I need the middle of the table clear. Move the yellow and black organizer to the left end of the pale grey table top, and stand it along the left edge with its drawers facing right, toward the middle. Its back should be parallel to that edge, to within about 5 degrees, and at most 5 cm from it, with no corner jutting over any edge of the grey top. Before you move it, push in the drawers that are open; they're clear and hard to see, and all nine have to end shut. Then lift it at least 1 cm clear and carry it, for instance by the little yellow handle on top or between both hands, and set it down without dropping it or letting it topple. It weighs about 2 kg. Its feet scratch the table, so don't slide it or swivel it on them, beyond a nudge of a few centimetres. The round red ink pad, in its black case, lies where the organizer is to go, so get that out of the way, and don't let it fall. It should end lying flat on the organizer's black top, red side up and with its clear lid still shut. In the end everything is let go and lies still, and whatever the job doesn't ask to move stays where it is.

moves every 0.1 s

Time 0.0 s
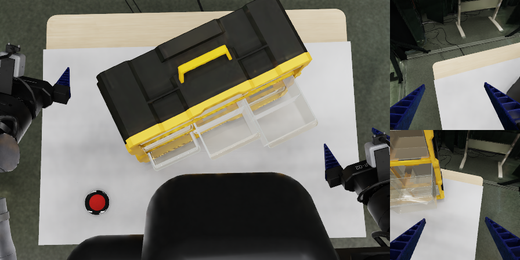C581 R581751283476557579595497530104e611669176 L422754326519557580597499477103e420713206

R495503499501498500477
R489506498501496501477
R487508497501496502487
R490506498501496501500
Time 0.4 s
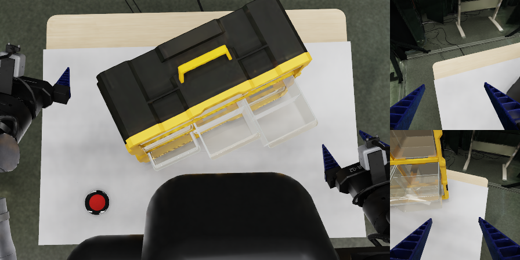C581 R577753283472555579594498535082e611670177 L422754326519557580597499477103e420713206

R490506497501496500477
R488507497501496501477
R487508497501496502487
R487508498501495501500
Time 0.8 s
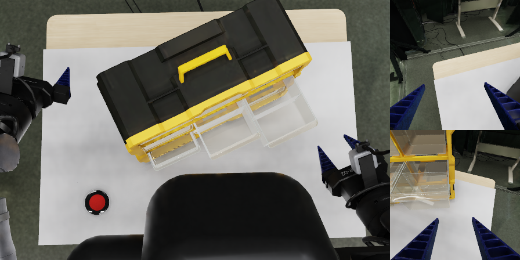C581 R572755282467553578592499540059e612672179 L422754326519557580597499477103e420713206

R487508497501495500500
R487507497501495501500
R487507497501496501500
R493505498
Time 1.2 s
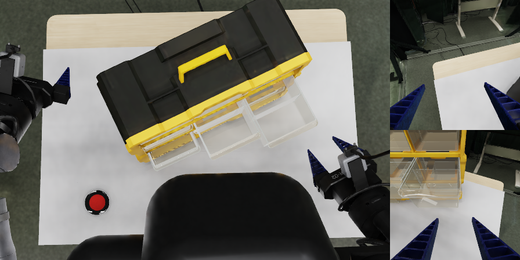C581 R568758281462552576589499546059e612674181 L422754326519557580597499477103e420713206

R492505498501497501476
R489506499502496501476
R487508498501495501487
R486507498501495502500
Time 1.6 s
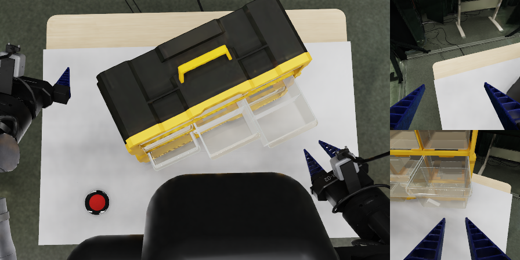C581 R563760280456550575586500550036e613676183 L422754326519557580597499477103e420713206

R487507498501495501500
R487508497501496501500
R488507497502496501500
R489506503501497501477
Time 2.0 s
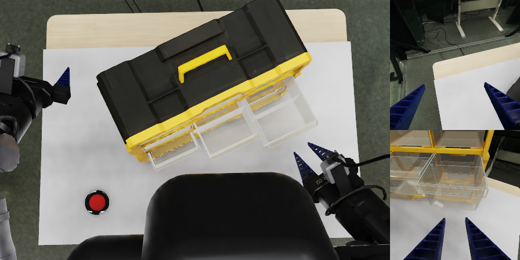C581 R558763279451548573583500555031e613679186 L422754326519557580597499477103e420713206

R489504508501498501477
R489502511501499501487
R489503509501499501500
R489503510
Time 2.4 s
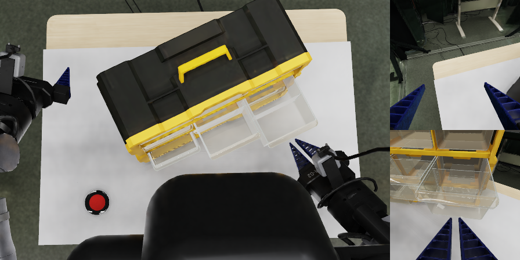C581 R554764283449546573582500557014e612683189 L422754326519557580597499477103e420713206

R491503511501499500487
R493501513501499500487
R494501513
R493500513501501501500
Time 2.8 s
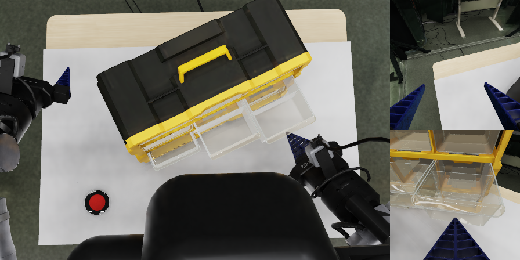C581 R551765288449545573582499557000e612686193 L422754326519557580597499477103e420713206

R494500511
R494500511
R494500513
R493500514501501501500
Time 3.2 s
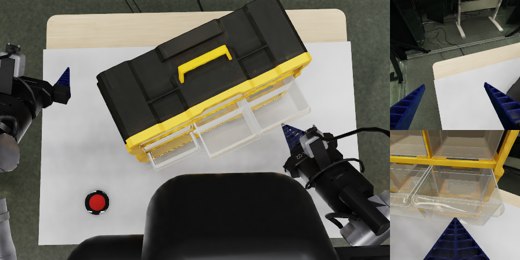C581 R549765293449544574582499557000e611689195 L422754326519557580597499477103e420713206

R493500514
R493501511
R494500511
R494500511500500501500
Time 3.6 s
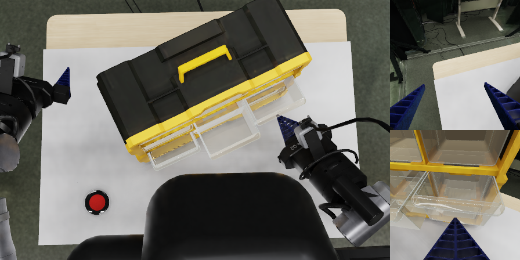C581 R546765298449544574583499556000e609693198 L422754326519557580597499477103e420713206

R494500511
R494500510501501501500
R495500509
R496500508
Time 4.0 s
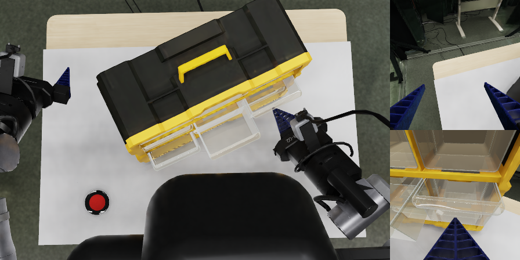C581 R544765302450542575583500556000e608695201 L422754326519557580597499477103e420713206

R497500507
R497500506
R497500505
R496500505
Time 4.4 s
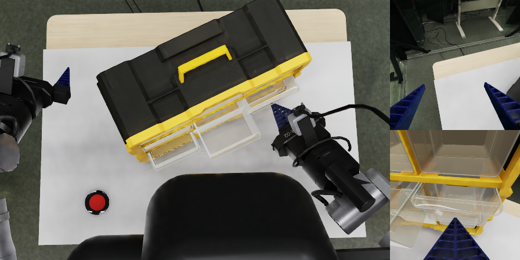C581 R543765304450542575583499556000e607696203 L422754326519557580597499477103e420713206

R496501505500500501500
R497501505
R497500504
R497499504
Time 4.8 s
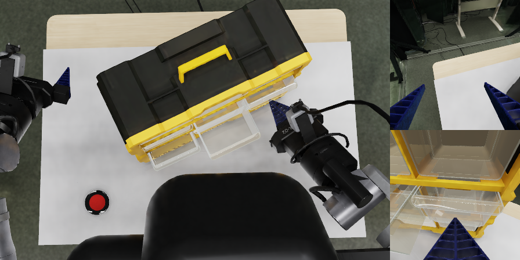C581 R542765306449542575583500556000e607697204 L422754326519557580597499477103e420713206

R497500504
R497500505501501501500
R497501505
R498500505
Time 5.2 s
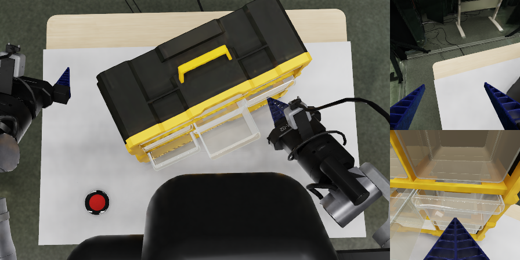C581 R541765308450541576583500555000e606699205 L422754326519557580597499477103e420713206

R498499505
R497500504
R497500503
R498500502
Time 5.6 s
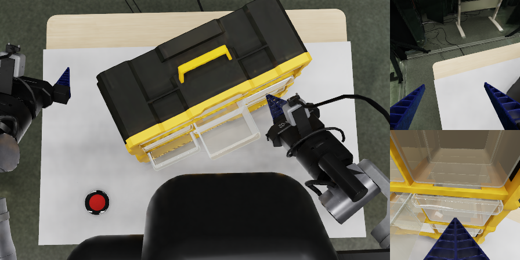C581 R541765309450541576583500555000e605699206 L422754326519557580597499477103e420713206

hold
hold
hold
R499501501
R498501503
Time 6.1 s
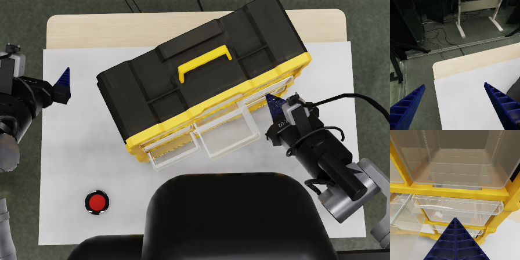C581 R540765310450541576583500555000e605699207 L422754326519557580597499477103e420713206

R498500504
R498500503
R498499504
R500500500
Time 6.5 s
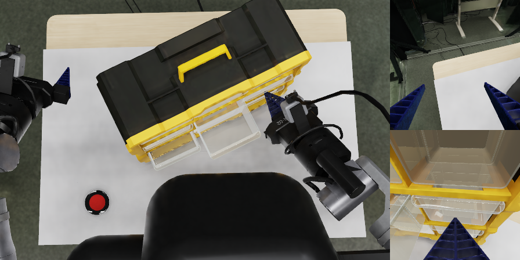C581 R540765311450541576583500555000e605700208 L422754326519557580597499477103e420713206

R500500500
hold
hold
R500499494
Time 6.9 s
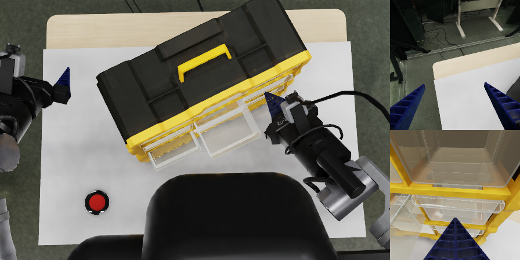C581 R540765310450541576583500555000e605700207 L422754326519557580597499477103e420713206

R501499488
R502500486
R502499487500500499500
R502499487
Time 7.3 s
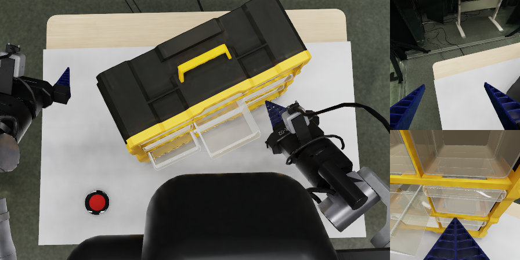C581 R541765305450541576583500555000e605698202 L422754326519557580597499477103e420713206

R502499486
R502499485
R502499486499499500500
R502499486
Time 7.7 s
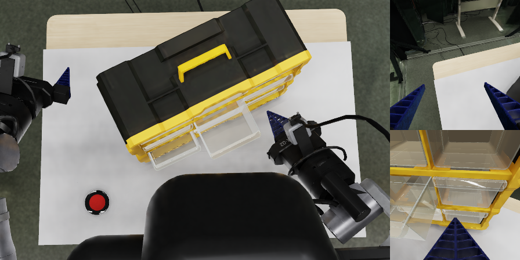C581 R541765299450542575583500556000e605696198 L422754326519557580597499477103e420713206

R502499486
R502500485
R503499487
R502499487
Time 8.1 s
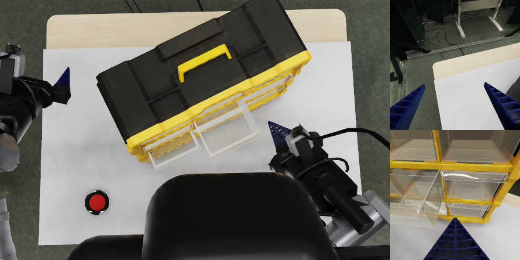C581 R542765293449542575583501556000e605694193 L422754326519557580597499477103e420713206

R501499486
R500500485
R499499486500500499500
R499499486
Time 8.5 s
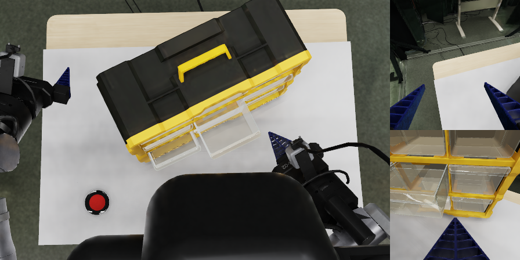C581 R542765287450543575583500556000e605692188 L422754326519557580597499477103e420713206

R499499486
R500499486499499500500
R500499488
R495499489
